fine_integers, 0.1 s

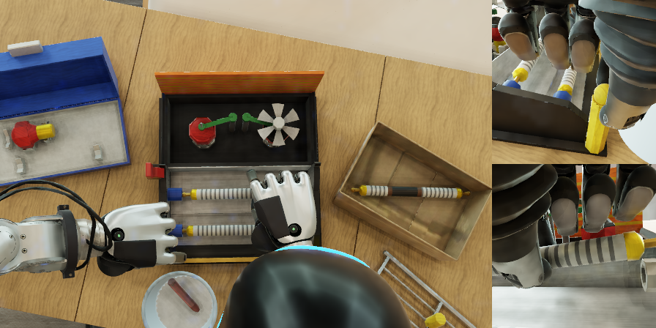R 242 5 74, 28 38 -88, -89 -24 -38, 13, tips -9 -92 134, -11 -117 135, 0 -89 87, 13 -92 84, 29 -94 79. L 135 112 87, -17 -16 -97, 36 -93 9, 25, tips -7 86 142, -9 123 145, 3 86 87, 16 91 87, 32 92 84. Camera 149 27 879, 16 0 -99, 18 -98 3
24203,501,7446,-21534,15506,-94,1295,-932,-9221,13358,-1061,-11710,13462,-12,-8867,8683,1319,-9169,8395,2942,-9408,7886,13547,11246,8733,29499,5318,-3039,2546,-736,8572,14203,-905,12314,14486,326,8566,8736,1636,9098,8720,3197,9186,8402

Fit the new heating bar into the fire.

24186,866,7347,-21492,15542,-171,0,-934,-9208,13364,-1060,-11709,13461,-15,-8870,8673,1319,-9169,8395,2942,-9408,7885,13556,11382,8553,29616,5240,-2875,2960,-735,8576,14202,-896,12273,14478,326,8566,8735,1636,9098,8719,3197,9186,8404
